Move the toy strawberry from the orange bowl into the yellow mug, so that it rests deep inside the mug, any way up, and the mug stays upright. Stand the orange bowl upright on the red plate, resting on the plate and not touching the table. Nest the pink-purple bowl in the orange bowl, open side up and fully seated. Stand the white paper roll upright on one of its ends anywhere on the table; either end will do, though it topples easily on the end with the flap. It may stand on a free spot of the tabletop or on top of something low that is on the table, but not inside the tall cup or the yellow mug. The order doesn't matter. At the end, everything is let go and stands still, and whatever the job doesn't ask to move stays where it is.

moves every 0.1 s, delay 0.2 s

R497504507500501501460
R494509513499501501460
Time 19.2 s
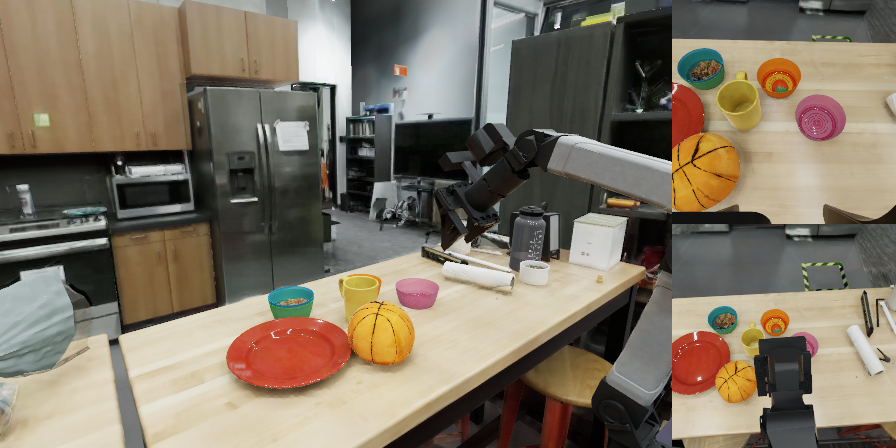C513 R563553440457568559580499560074

R488516524498502502471
R484526533497504502493
R485526529496503502511
R484527530496503503500
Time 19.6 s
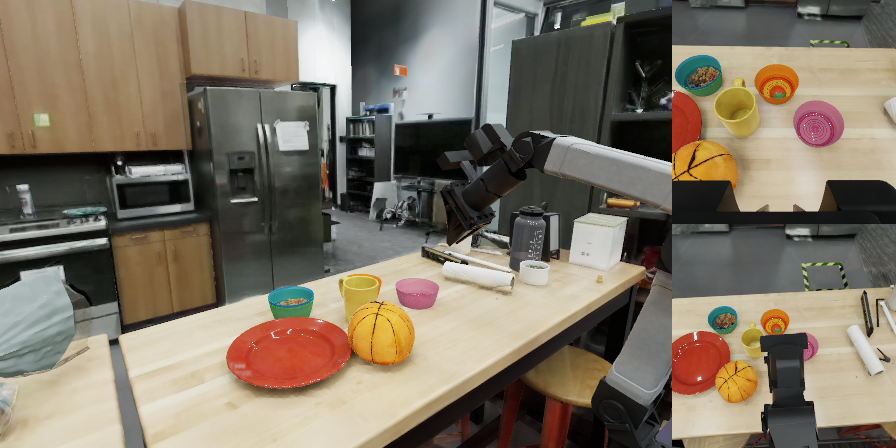C513 R562553443456567560580499559021

R483527531496503504500
R481531535496504505500
R479534537495504505500
R479534537495504505500
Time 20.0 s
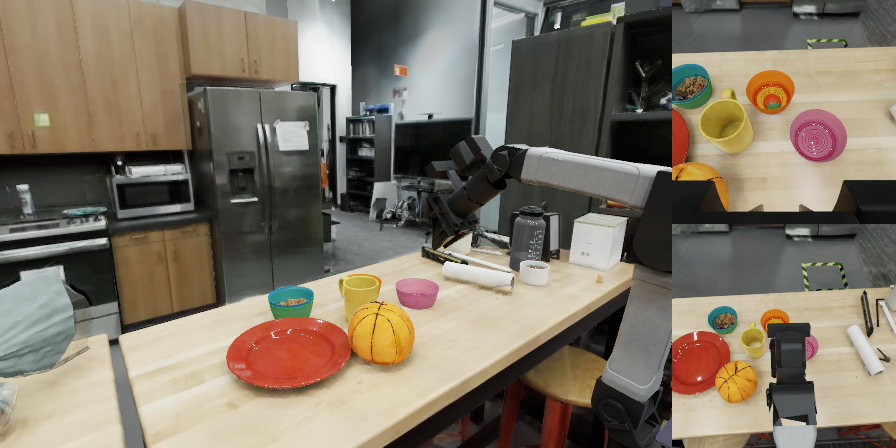C513 R557559454457567561583502556031

R480532537496504505500
R480529538496504506500
R479524539498504507500
R478521540499505507500
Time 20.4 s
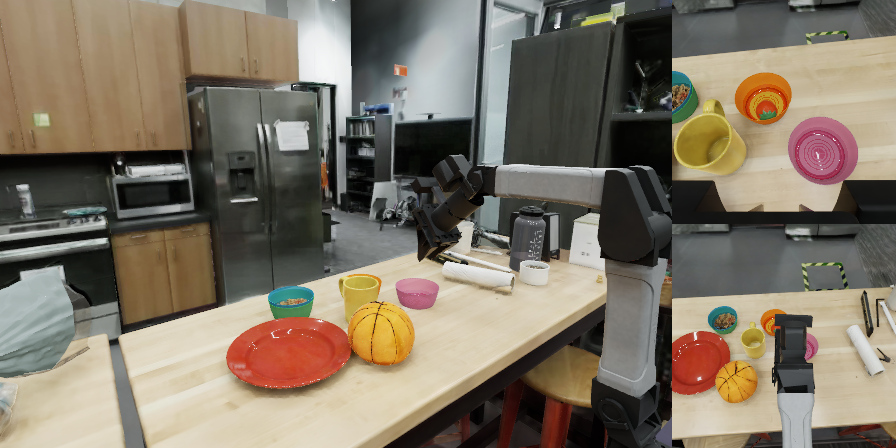C513 R552570465458568560585507552031

R478521539498505507500
R478523539498505507500
R480525539497504506500
R487520526497503505500
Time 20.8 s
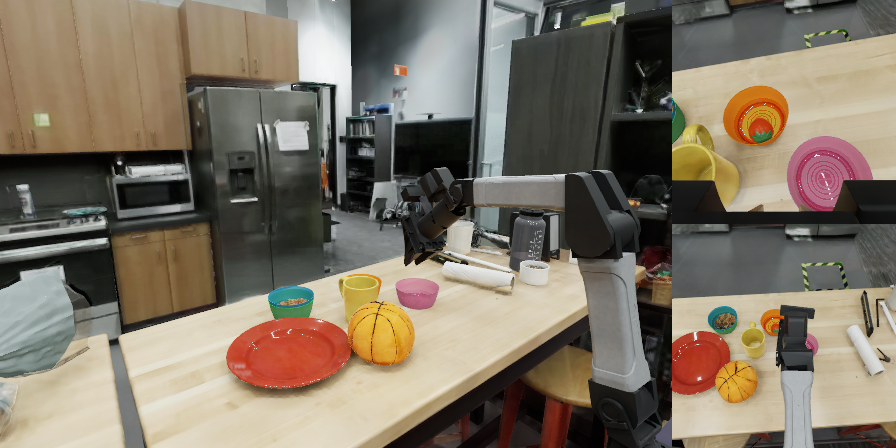C513 R547576475457567560587511549031

R488518523497503504500
R489517520497503504500
R487516523498502504500
R490520520497502503500
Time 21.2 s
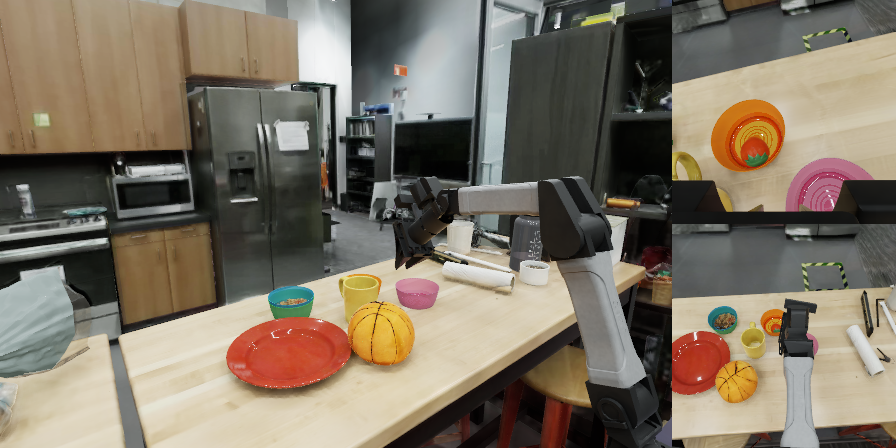C513 R542582485457566561588516545031

R494519513496502502500
R495517511496501502500
R495515510497501502500
R495514510497501502500
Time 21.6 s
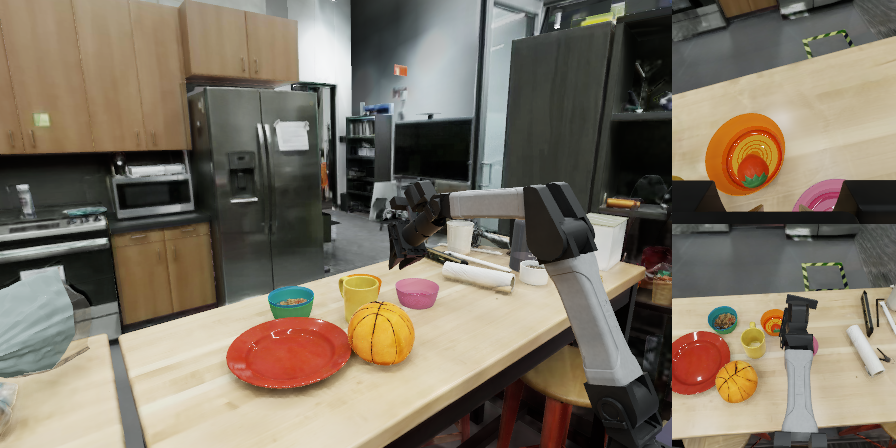C513 R539584491456565562588518543031

R496516509497501501500
R496517509497501501500
R496517509497501501500
R496516509497501501500
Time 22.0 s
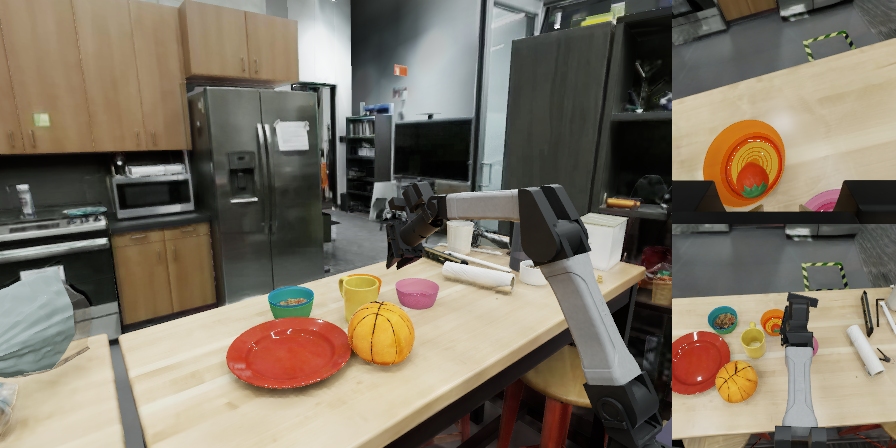C513 R538585493456564563588520542031

R498515507497501501500
R499513504497501500500
R500512502497500500500
R500512502497500500500
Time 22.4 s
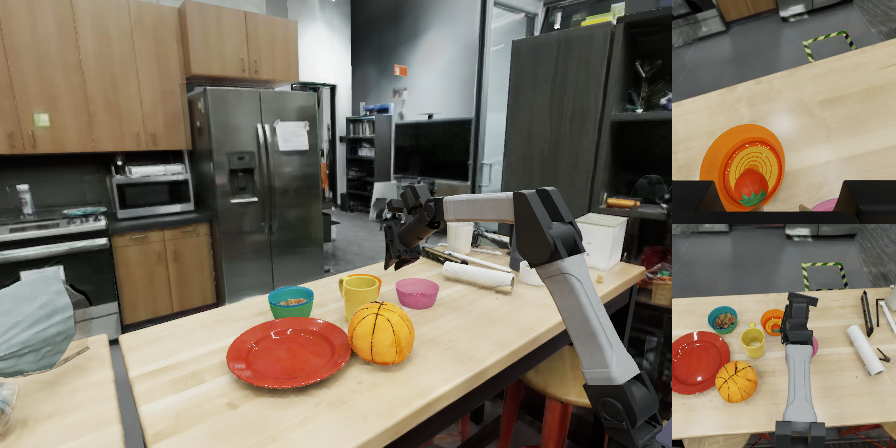C513 R537587495456564563589520542031

R500513502497500500500
R500513502497500500500
R500512501497500500500
R500508500
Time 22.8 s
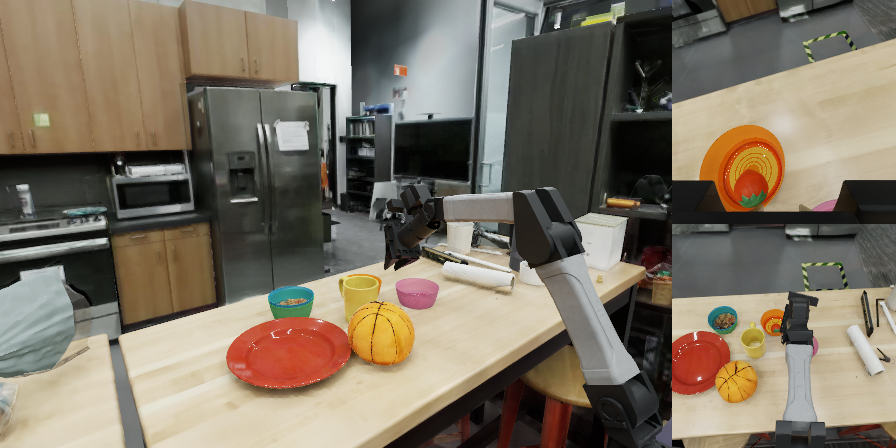C513 R537587495456564563589521542031

R499503500
hold
hold
hold
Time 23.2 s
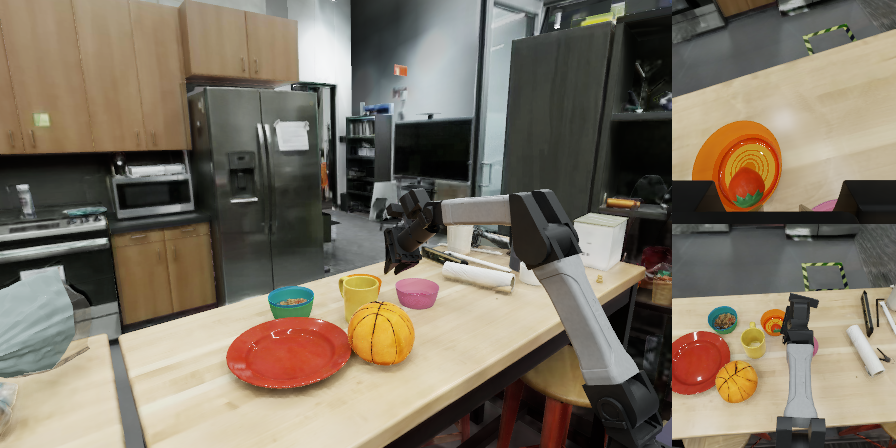C513 R537590496456566561589522541031

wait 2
R496504504
R491507509
R486514515
R483520517
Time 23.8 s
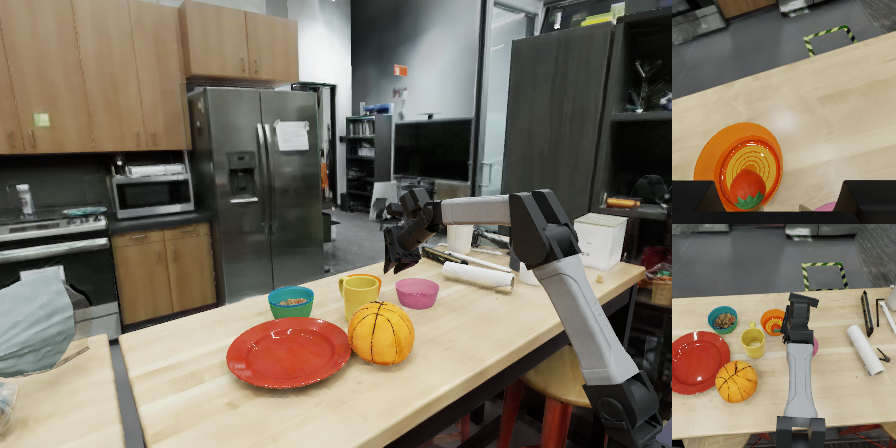C513 R536590497455565561588522541031

R489519510
R492519507498501498500
R492516505498500498500
R492510505
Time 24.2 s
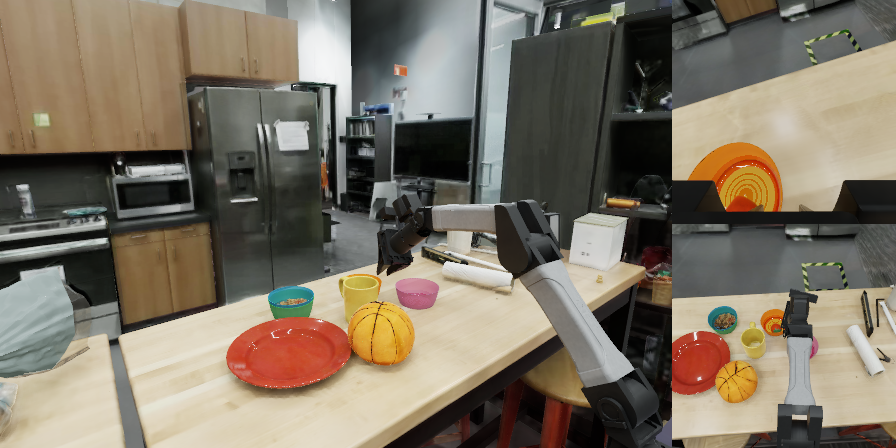C513 R532594503455564562588522541031

R493512504
R495514501498500498500
R494515501498500498500
R495513499497500498500
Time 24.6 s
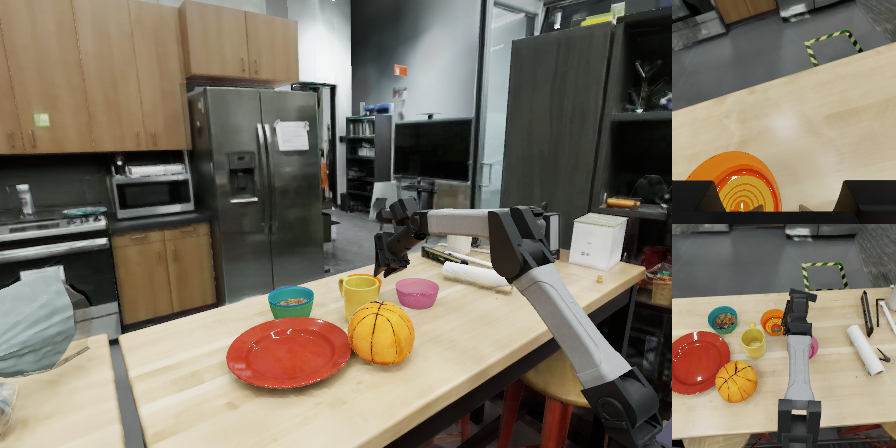C513 R530596507455564563588523541031

R496512499497500498500
R496511498498500498500
R496512499498500498500
R496513499498500498500
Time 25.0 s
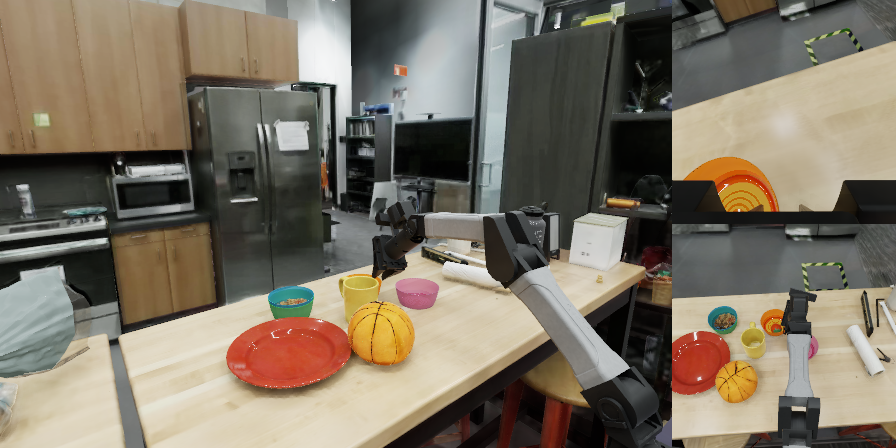C513 R529599508455564562588523541031

R496513499498500498500
R497511497498500497500
R498508495498500498500
R498505495
